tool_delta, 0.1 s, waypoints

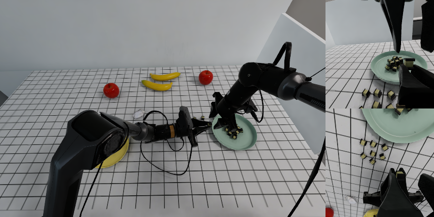R 182 457 306, -20 98 8, 19 12 -97, 40. L 160 495 309, 98 7 19, 18 13 -97, 12. Camera 583, -2 78 63, 100 3 0

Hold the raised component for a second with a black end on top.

R496500504502498501499 L509500503498503501488
